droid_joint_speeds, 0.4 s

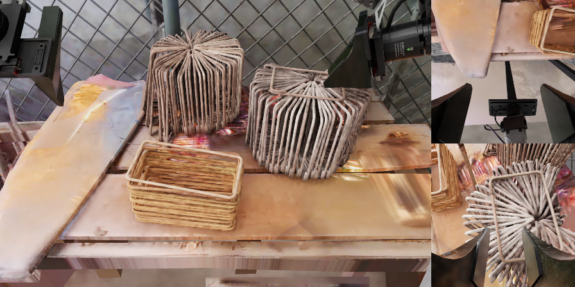R joints -15 118 117 -74 -66 -74, 446 -199 241, 33 86 -40, 93 -35 0, 42. L joints 11 85 110 -88 6 9, 272 269 314, 47 -2 -88, 0 -100 2, 87. Camera -84 0 559, 73 3 -68, 2 -100 -2

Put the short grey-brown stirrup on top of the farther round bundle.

[0.01, -0.10, -0.40, 0.29, 0.01, 0.00, 0.53, 0.00, 0.00, 0.00, 0.00, 0.00, 0.00, 0.00]
